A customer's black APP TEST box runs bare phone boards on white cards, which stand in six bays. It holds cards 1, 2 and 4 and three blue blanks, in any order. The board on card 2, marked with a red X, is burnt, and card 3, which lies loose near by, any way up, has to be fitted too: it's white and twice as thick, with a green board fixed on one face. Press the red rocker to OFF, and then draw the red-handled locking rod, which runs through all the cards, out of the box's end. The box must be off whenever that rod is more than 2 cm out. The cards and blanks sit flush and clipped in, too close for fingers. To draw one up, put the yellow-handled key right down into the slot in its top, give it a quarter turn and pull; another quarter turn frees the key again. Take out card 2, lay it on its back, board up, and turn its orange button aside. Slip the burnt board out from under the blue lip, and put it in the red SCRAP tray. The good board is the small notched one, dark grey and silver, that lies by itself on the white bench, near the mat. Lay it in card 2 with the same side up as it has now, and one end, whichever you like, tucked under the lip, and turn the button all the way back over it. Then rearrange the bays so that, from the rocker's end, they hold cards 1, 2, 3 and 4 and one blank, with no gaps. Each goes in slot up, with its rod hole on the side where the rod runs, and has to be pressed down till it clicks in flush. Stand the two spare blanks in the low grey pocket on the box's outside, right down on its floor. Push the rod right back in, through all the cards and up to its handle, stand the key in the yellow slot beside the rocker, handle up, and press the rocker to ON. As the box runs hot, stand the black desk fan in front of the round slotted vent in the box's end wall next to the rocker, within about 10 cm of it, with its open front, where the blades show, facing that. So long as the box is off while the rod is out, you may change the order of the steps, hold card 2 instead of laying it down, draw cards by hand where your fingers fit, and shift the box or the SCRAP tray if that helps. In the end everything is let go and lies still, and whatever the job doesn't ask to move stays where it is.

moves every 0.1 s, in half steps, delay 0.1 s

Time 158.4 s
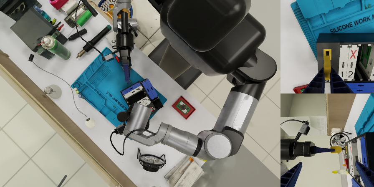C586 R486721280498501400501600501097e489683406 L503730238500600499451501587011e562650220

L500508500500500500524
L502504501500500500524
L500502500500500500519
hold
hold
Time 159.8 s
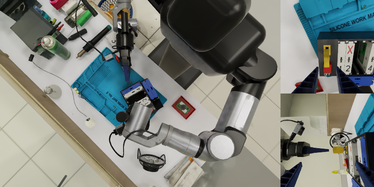C586 R486721280498501400501600501097e489683406 L503723238500600499451501587033e562647220

hold
R496502500500502500500e502500501
R480508507504506500500e504496506
R461516517510510495500e506488511
R442524527516516493500e509480516
R428528536519520495500e509472521
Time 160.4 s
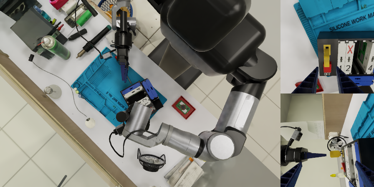C586 R481723282492506400503600505097e490681408 L503723238500600499451501587033e562647220

R417532549524522494500e510466523
R405532562527526491500e511458526
R400532575528528487500e511452528
R402528586531528486500e510446525
R403524595531530486500e510440525
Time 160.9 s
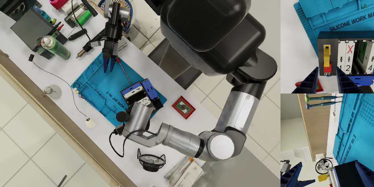C586 R457732297472530409516595527097e492671414 L503723239500600499451501587033e562647220

R410518600531530486500e507436520
R419514604534530485500e506432517
R432506602534530483500e504430512
R445500597533526483500e502428507
R459494589531524480500e496428500
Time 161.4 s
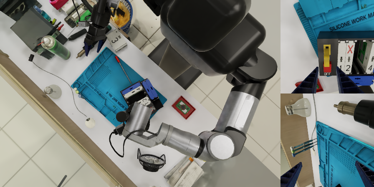C586 R436736323457560432540580545097e494654418 L503723239500600499451501587033e562647220

R473492580531522480500e493430495
R488488568530520479500e489432489
R503488559528518477500e486434486
R515488549528516477500e484440481
R526490538527512476500e481446478
